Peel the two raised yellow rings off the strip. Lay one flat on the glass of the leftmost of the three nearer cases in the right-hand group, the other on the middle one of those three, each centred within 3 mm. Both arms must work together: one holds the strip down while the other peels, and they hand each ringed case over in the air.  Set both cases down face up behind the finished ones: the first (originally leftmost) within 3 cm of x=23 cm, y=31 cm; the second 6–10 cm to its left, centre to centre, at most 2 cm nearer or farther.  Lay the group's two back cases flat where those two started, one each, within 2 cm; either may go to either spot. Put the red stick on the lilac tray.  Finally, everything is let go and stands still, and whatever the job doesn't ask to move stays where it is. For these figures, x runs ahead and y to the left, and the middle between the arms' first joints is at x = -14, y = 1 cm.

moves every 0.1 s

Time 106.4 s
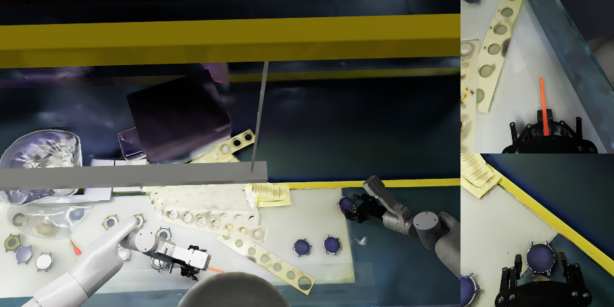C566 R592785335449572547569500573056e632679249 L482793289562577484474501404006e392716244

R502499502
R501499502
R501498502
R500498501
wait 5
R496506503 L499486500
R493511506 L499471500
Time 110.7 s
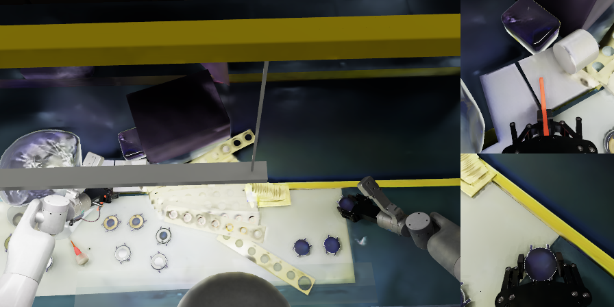C566 R590791337450572549569499572048e631681255 L404785348519582554594500467006e385706238

L484495520502489499500
L483496519501489499500
L485496518501490499500
L489494517502492499500e508513508
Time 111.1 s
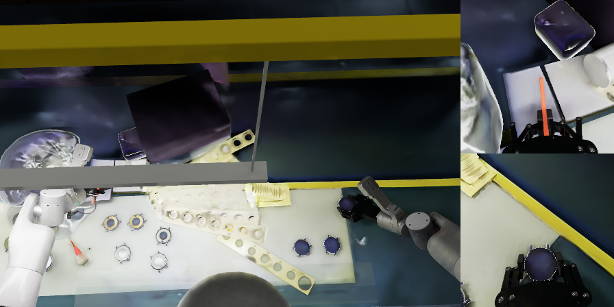C566 R590791337450572549569499572048e631681255 L397785354511582556598500481006e387710241

L495495512502496499500
L497500509501497499500
L497504507501497500500
L499503508501497500500
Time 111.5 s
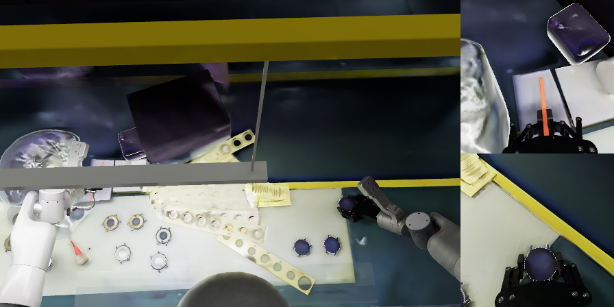C566 R590791337450572549569499572048e631681255 L394786356508582557599501486006e389713242

L499503507501497499500
L499502507
L499502507501498499500
L499501508501498500500
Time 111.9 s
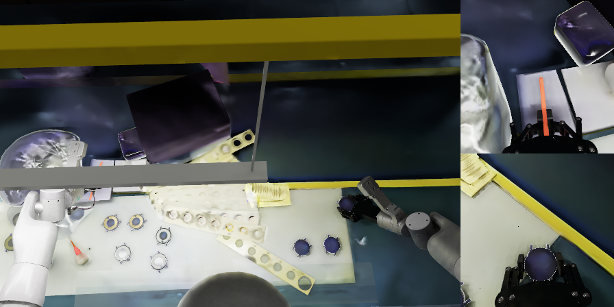C566 R590791337450572549569499572048e631681255 L392788358506582557599500489006e390714243

L501500506
L503498505
L504498504
L504497504
L504497504
L504497504
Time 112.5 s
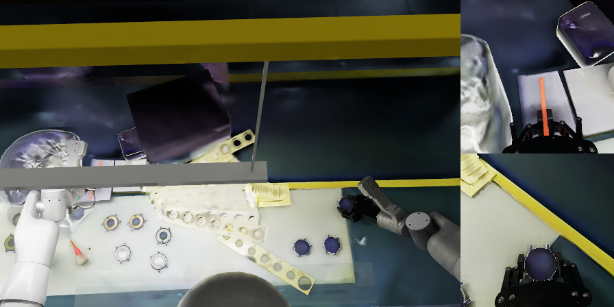C566 R590791337450572549569499572048e631681255 L392788358505582557599501490006e391715244

L503498503
L502499502
hold
hold
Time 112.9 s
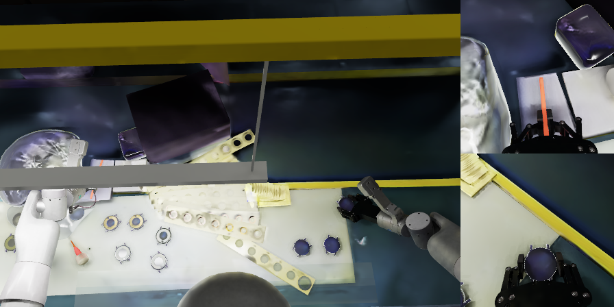C566 R590791337450572549569499572048e631681255 L393788359506582558599500490006e391715244

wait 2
R500493500 L500503500
R500485500 L500506500
R496482500 L499509499
R491483499 L499509500
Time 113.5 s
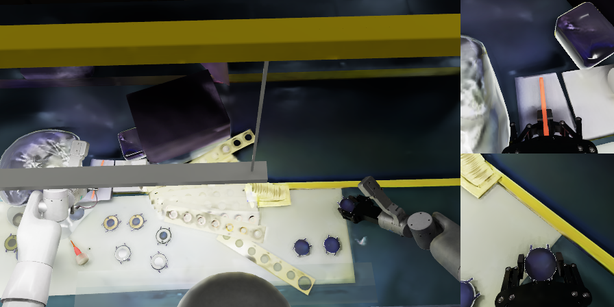C566 R589787335450573547569500572048e632679251 L393790359506581558599500490006e392716245

R483489490 L499509500
R477493484501502501500 L499508499
R474496480 L499505499
R474498478 L499503499
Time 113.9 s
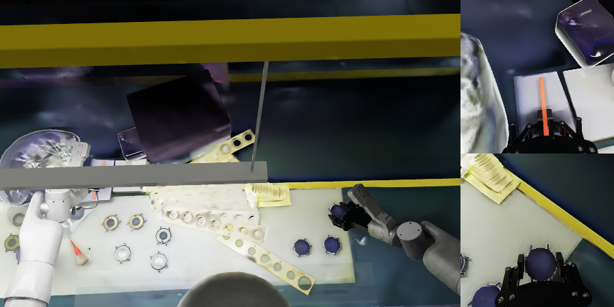C566 R580785329451572549570500571048e633678246 L393792359506581558599500490006e392717245

R475499478500501500500 L499502499
R476499479
R484498487
R487499490501501501500
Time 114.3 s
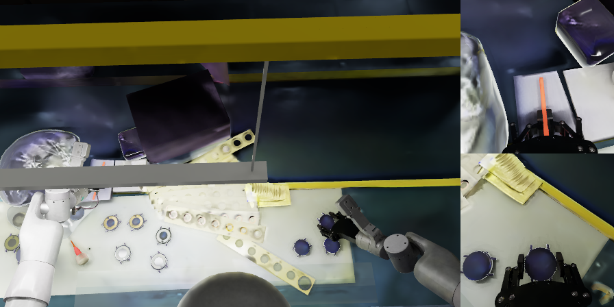C566 R572785321451572549571500571048e633678243 L393792359506581558599500490006e392717245

R488500491
R486500489
R492499495
R496503499
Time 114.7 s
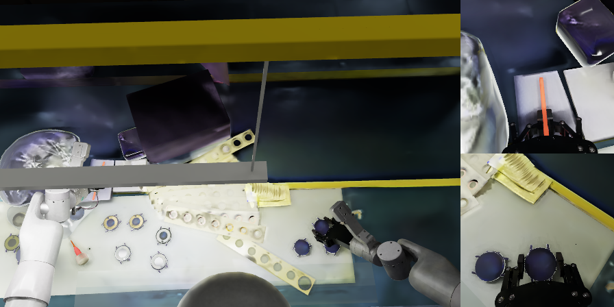C566 R568786318451572549571500570048e633678243 L393792359506582558599500490006e392717245

R499506502
R499508502
R499504502
R498503502
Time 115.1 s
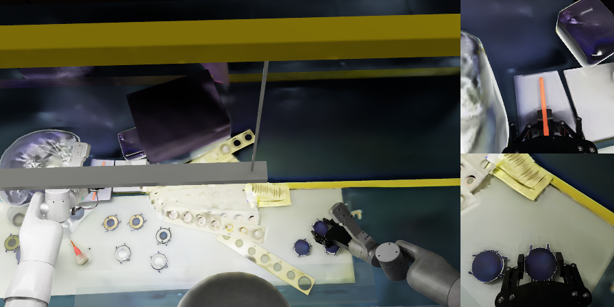C566 R568789318451572549571500570048e633679246 L393792359506582558599500490006e392717245

R499504503
R499506502
R499506502
R499503502
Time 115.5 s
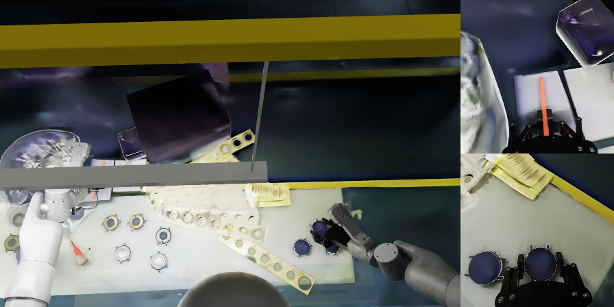C566 R568791318451572550571500570048e632679248 L393792359506582558599500490006e392717245

hold
hold
hold
R501501500500501500514 L500500500500500500514
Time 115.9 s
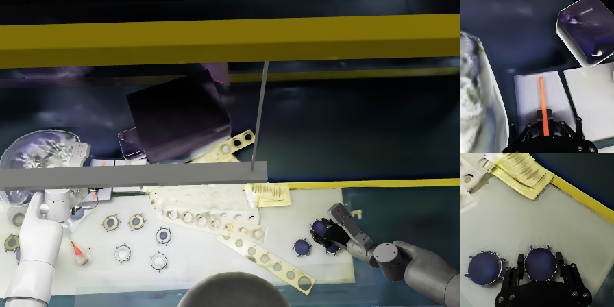C566 R568791318451572550571500570050e632679248 L393792359506582558599500490007e392717245

R501501500500501500508 L500500500500500500511
L500500500500500500507
R499499502
R499499502
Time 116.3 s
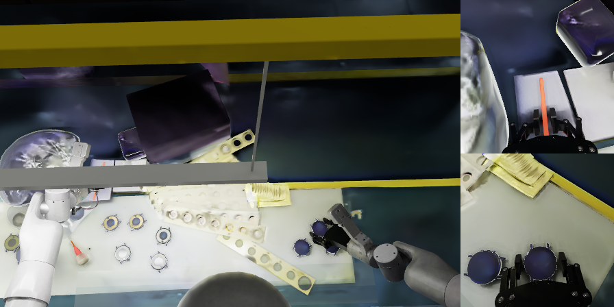C566 R568791318452572550572500570056e632679248 L393792359506582558599500490016e392717245

R499499502
R500490501 L500490500
R500481501 L500481500
R504473498 L497473495
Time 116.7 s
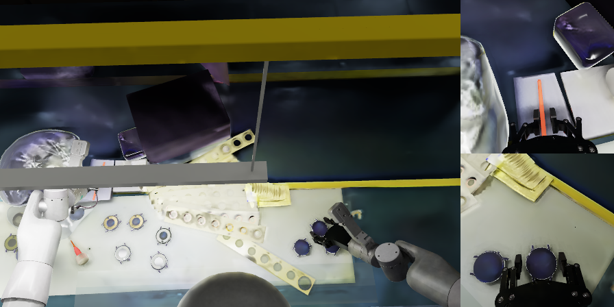C566 R568787317451572549571500570056e633678243 L394788359506582557599500490016e391715244

R509470495 L496471489
R513469493 L496471485
R514469492 L496470483
R509481496 L497482489
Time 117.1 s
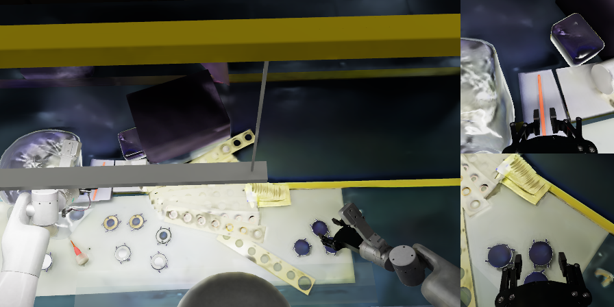C566 R571776314451572550571500570056e633674229 L393777354506581558599500490016e387710238

R504493500 L497494496
hold
hold
L498499500
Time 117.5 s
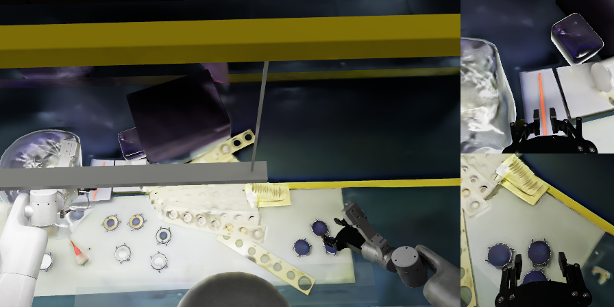C566 R572775314451572550572500570056e633674227 L393776353506582558599500490016e386709237

hold
hold
hold
hold
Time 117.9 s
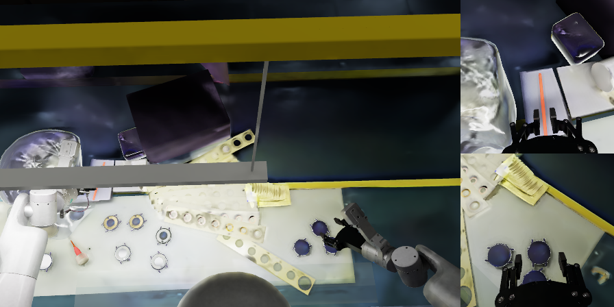C566 R572775314452572550572500570056e633674227 L392776353506582558599500490016e386709237

hold
hold
hold
hold
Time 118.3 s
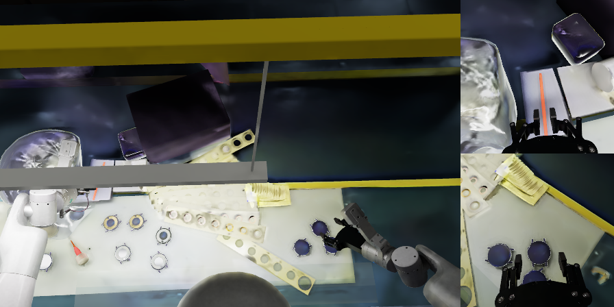C566 R572775314452572550572500570056e633674227 L392776353506582558599500490016e386709237

hold
hold
hold
hold
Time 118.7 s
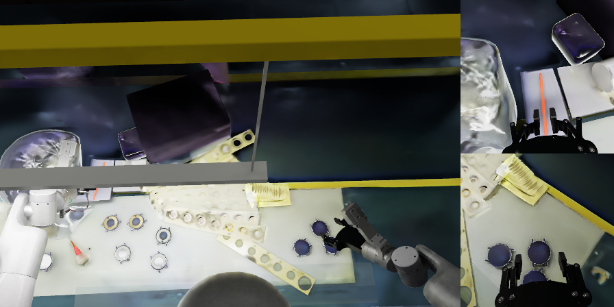C566 R572775314452572550572500570056e633674227 L392776353506582558599500490016e386709237

done
